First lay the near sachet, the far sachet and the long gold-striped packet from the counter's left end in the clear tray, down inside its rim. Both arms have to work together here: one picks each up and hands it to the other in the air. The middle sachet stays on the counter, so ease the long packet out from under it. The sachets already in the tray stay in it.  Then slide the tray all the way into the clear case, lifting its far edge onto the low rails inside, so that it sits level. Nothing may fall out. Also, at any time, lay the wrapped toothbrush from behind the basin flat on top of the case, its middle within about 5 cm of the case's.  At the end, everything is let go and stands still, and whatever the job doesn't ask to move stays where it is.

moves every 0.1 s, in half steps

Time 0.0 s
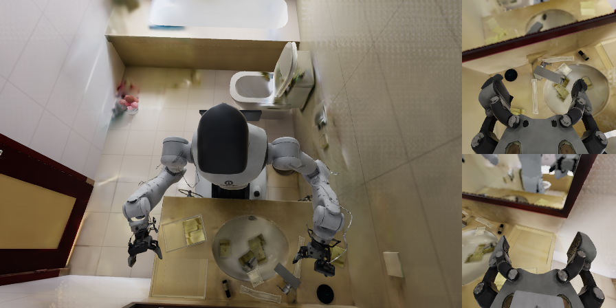C567 R412776233527527408404501472121e421801352 L583771231477557421404502529120e610778342

R516508495500496502492 L511512513502500498495
R533516492502492506492 L523522523506500496495
R567536482503484510487 L545546549512500495492e520478565
R592548475503478514491 L564564568515498491494e523472590
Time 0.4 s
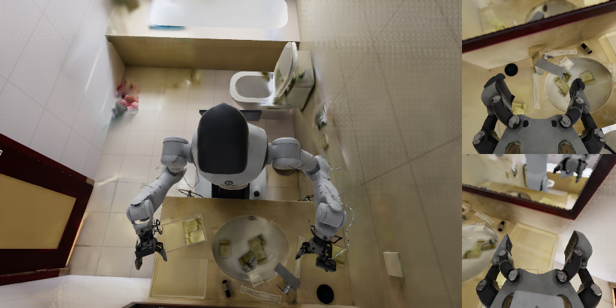C567 R420781230531530410406495466108e422801351 L589777237479561424404503529113e611777349

R612558473505474514487 L581580581519498487492
R618560471505472516492 L581584585521498487494
R622560469505470516488 L583586587521496489492
R622558469505470516491 L583586587521496489494e497468584
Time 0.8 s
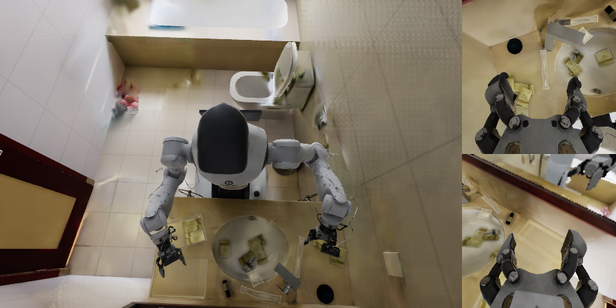C567 R442793225543538418415486448094e423801348 L604793254485572432405508530104e609774366

R620558467503472518487 L585584587523496489492e501458578
R620558467503472518491 L585584589523498487494
R622558469505472516487 L583584589521498489492
R620556469505472518492 L581584589521496489495
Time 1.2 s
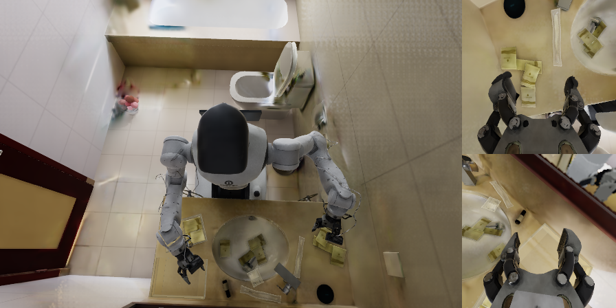C567 R464805218552547429429477433078e426801338 L621809271492582443405511530095e608768378

R622556469505470518488 L583582587521496489492
R622556469505470518492e508484428 L581582587521498489494e492478534
R620556469503472518487e511478424 L579578585519498489494e498476528
R616558469503472518491 L573576583519498491500
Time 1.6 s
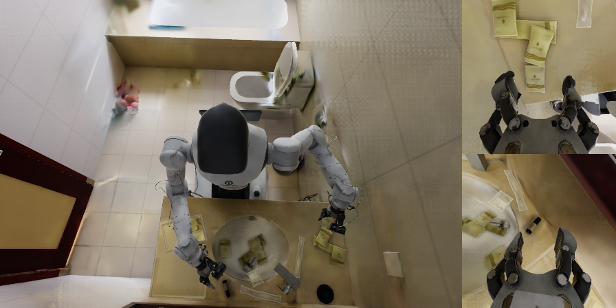C567 R487817212558556441447471420064e429797324 L637824287499589454406515531087e606765385

R616558469505472518487 L554556561514498495500
R618556469505472518492 L536538542510498497500
R612552471503472518492 L517518519e514476507
R606550472503474518500e547442413 L506508508e516472507
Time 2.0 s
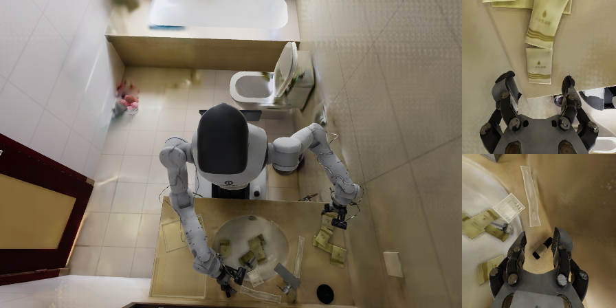C567 R510829207561565454467469411052e438790309 L643830294502591459406516531086e607763386

R575536478503482514500e536448432 L502502504
R549524483501488510500 L500502504
R521512489500494504500
R508504496 Le506490500
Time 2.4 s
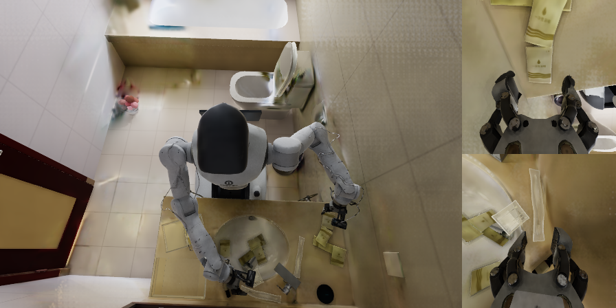C567 R518833204561568460475468409051e443783300 L643830295502592460406516531086e608761387

Le506490500
hold
hold
hold
R504502498 L498504498504500500500
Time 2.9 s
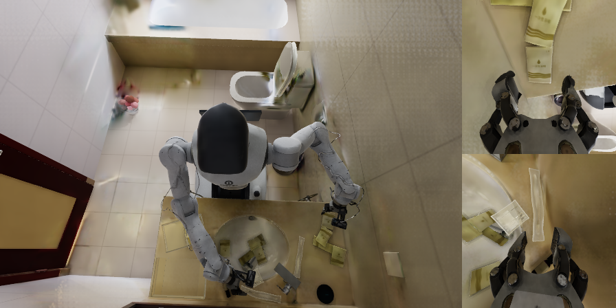C567 R518833204561568460476468409051e443783300 L643831295502592460406515531086e609760386

R506504496 L498508498508500500500
R508506494 L498508498508500500500
R508506492498502502500 L500508496508500502500
R510506495 L500508496508498502500e525482483
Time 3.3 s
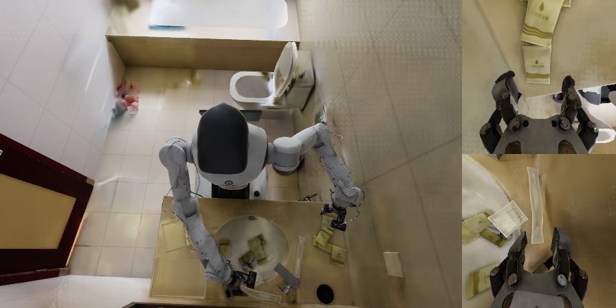C567 R519835203560569459475467409051e445782299 L643832294501594466406512532086e611759384

R510504497 L500506496506498500500e521480487
R508504496 L500508502508500500500
R506504494 L500510502508500502500
R508506494 L502510498508500502500
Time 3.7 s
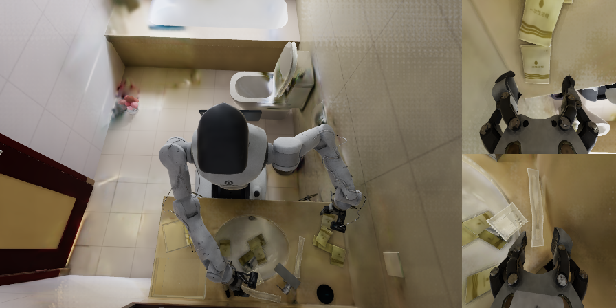C567 R521836202560569459475467409051e446781298 L643834295500596471406509532086e615756381

R508506494 L502510496508500500500
R508506494 L502508496508500500500
R508506494498500500500 L502508498506500502500
R506508494 L504510498506500500500
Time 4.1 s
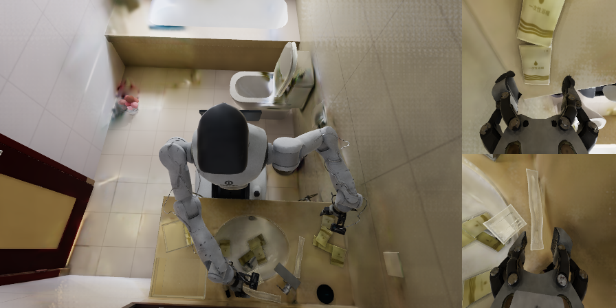C567 R522837201560568458475466409051e448779297 L643836294499597475406507532086e617756378

R506510496 L504512498508500500500
R506508496 L502510496508500502500
R508506496 L504510496506500500500
R506508496498500502500 L504510498506500500500
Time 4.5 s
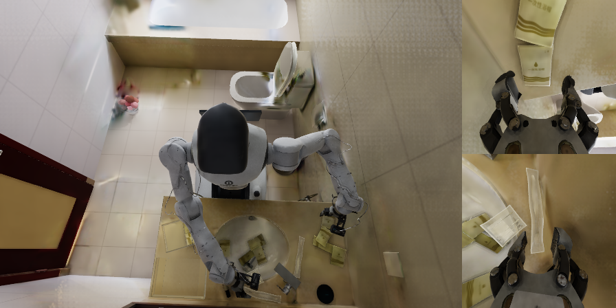C567 R524839200560568458475466409051e450778296 L643838294498598480405504532086e619755374

R506508496 L502512498
R506508498 L504510496504500500500
R504506498 L504512498
R502508498 L504510498504498500500
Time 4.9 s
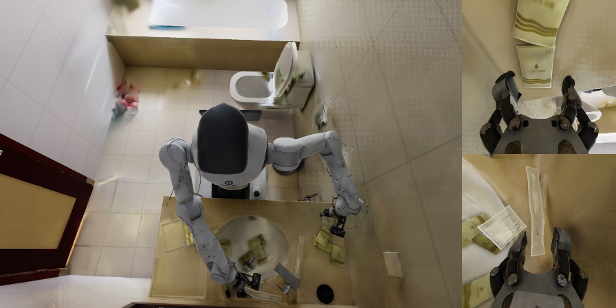C567 R524840199559568457475465410051e451777296 L644840294497599483405503532086e620755372

R502508498 L504512498
R504508498 L504510496
R504504498 L504506498
R502506498 L504506498
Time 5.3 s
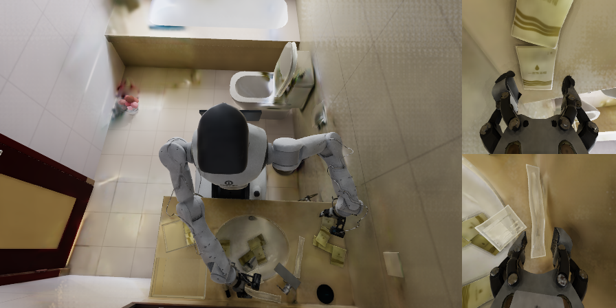C567 R525842199559568457475465410051e452776295 L644842294497599484405502532086e621755370

R500506498 L504508498502500500500
R500508500 L504510498
R502506500 L502508498
R502506500 L500510498
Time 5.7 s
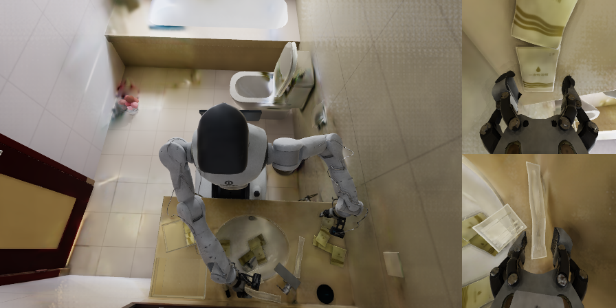C567 R525843199559568457475465410051e453775295 L645844294497599485405502531086e621756369

R500504500 L500508498
R500504500 L502506500
R500504500
L500502498
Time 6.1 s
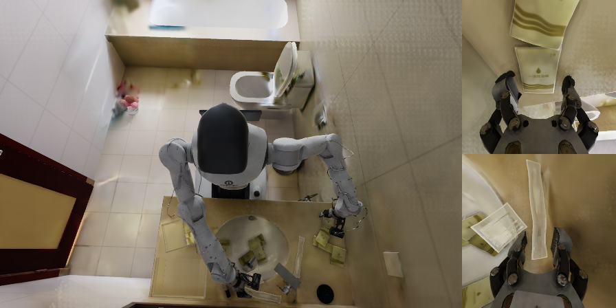C567 R525844199559568457475465410051e453775294 L645845294497599485405502532086e621756369

R502502500 L500502498
hold
R502502500e492496496 L502502500
L500502498
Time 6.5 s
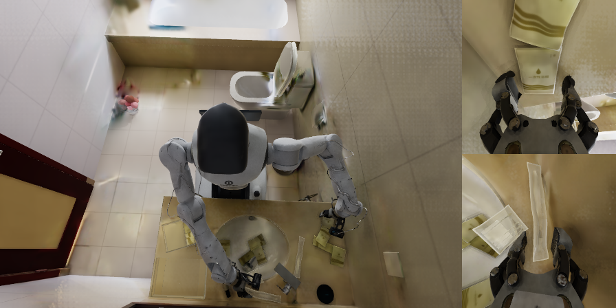C567 R526844199560568458475465410051e453774294 L645845294497599485405502532086e621756369

R496504498 L500504500
R496504498
R498504500 L502502500
L500502500
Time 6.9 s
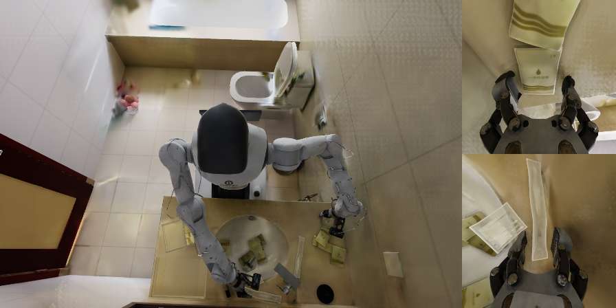C567 R525845199559568457475465410051e453774294 L645846294497599485405502532086e621756369

R500504500 L500504500
R500504500 L500504500
R500500500 L500500500
L500500500
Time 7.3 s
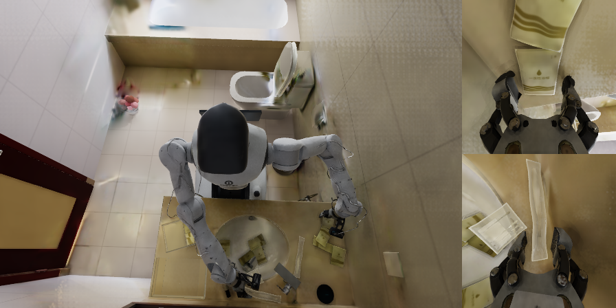C567 R525845199560568457475465410050e453773293 L645846293497599485405502532086e621756368

hold
hold
R500506500500500500490 L500498500500500500462
R500510500500500500490 L500494500500500500462
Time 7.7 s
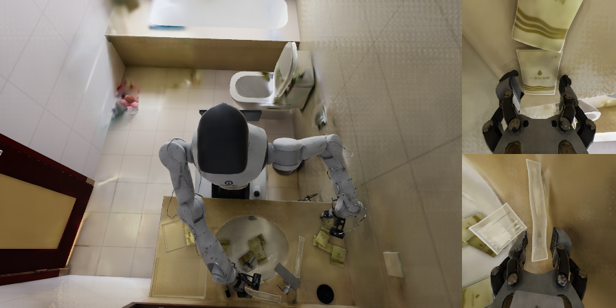C567 R525845198560568457475465410044e454773293 L645845293497599485405502532070e621756368

R500510500500500500493 L498498502500500500474
R498508502500500500478 L500496502500500500484
R496510502500500502479 L500494500500500500485
R496508502500500502467 L500494500500500500485
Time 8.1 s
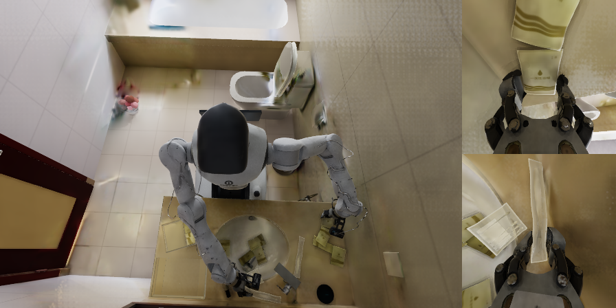C567 R525846198560567457475464410026e455773293 L645845294497599485405502532065e621756369

R498506500502500500474
R498504502502500500476
R496504502500500502476
R498504502500502502476
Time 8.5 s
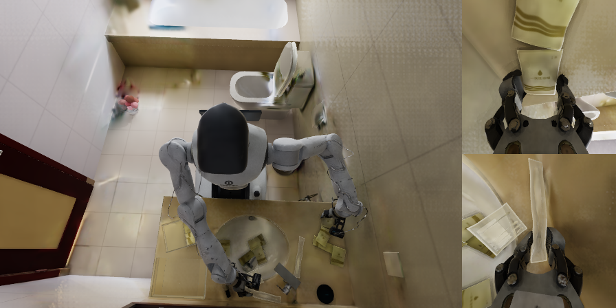C567 R526846198560568457476465410025e455772293 L645844294497599485405502532065e621756369

R498506502
R498504502
R498504502
R498504500
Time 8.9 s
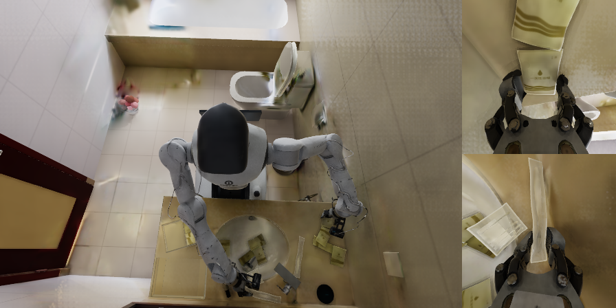C567 R526846198560568457475464410025e454773293 L645844293497599485405502532065e621756369

hold
R496494502 L502500504
R492486506 L502498508
R483468509 L499488514492500502490
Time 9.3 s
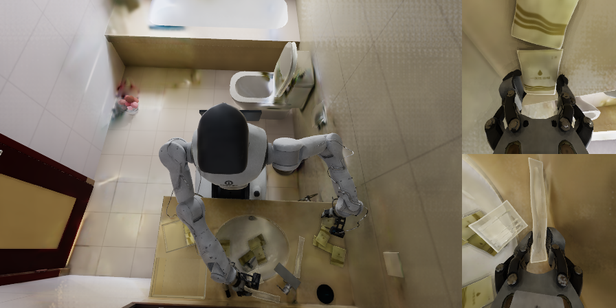C567 R524845199558569457475465410025e451775295 L645843294497599484405502532065e620756371

R483450509 L495478518486500505490
R465434516 L475462509473502510490
R445430523 L458450493463506512490
R414438527 L438450470459512514490
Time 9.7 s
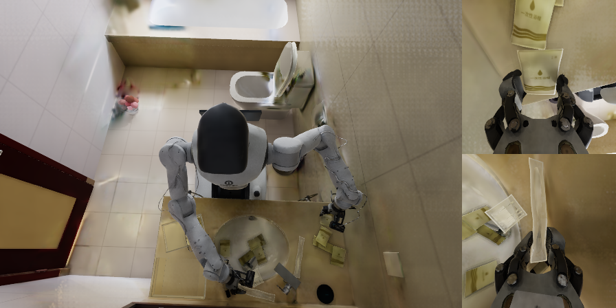C567 R514834204559569458475465409025e438783300 L638836294489593464406502535065e614757381

R398442528 L423454453459516516490e472504536
R382462527 L399456440459518516490e478504527
R376474525498498498490 L387460441461520514490
R370488522e394492536 L377460443461522516490
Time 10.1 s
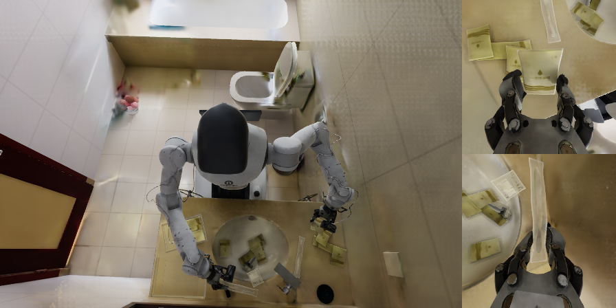C567 R491828209560568458476466409025e420787308 L619828281473577442412505547064e609759387

R369490518e392480534 L377456441461522518490
R369494520 L373454448467524524490e502504494
R372496524 L370452456470528530490e523490483
R370494522 L369456472478534533490
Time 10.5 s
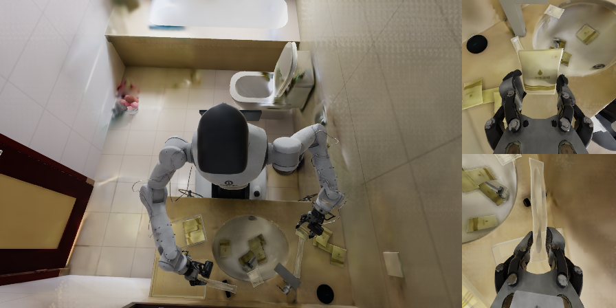C567 R465828214560568458476466409025e401782316 L593818271449555433421502561064e608762385

R370494522498498500490e412448537 L369456478480536535490
R368492522e414438533 L369452476480536535490e527510452
R365496520 L369452476480534535490e534510440
R375500519 L371456478482536535490
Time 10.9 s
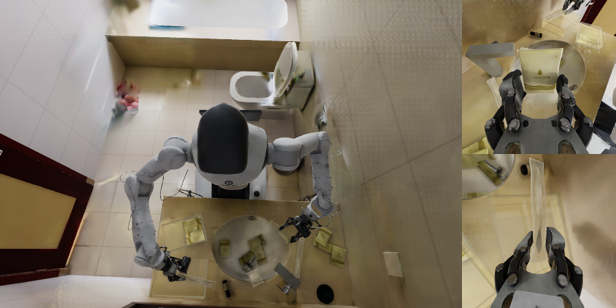C567 R439827218561568459477465409025e386772323 L566809266423529443440494579064e612765375

R385502517 L369454478480536537490
R409512513e465456510 L369450474478536537490
R431518508e476462501 L367448474480536537490e500540398
R462522504 L369448474480536537490e501532384
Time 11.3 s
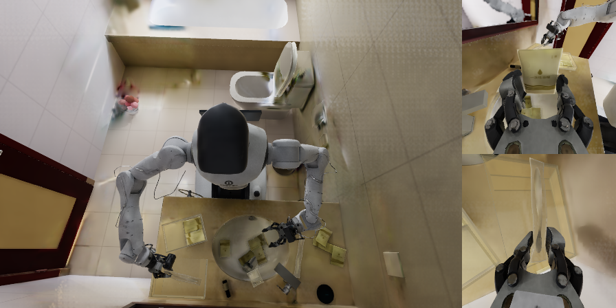C567 R422830221560568459477465409025e380766326 L540799261407499463463494593064e611775358

R480520499 L371452476480536535490
R496510498 L375454476480534533490
R504504498 L377452477482534533490e454530371
R504496498500498500522e492482492 L409464481486526525490e462514396
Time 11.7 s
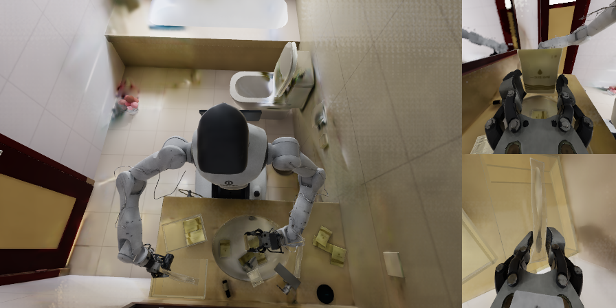C567 R420833221561568458477465409026e380765325 L515790257405473487487501599064e605782336

R504490498500498500522e490476491 L437478486489516515490
R502492500500498502518 L470492492496508506490
R504496500 L488496497e497498484
R506496498
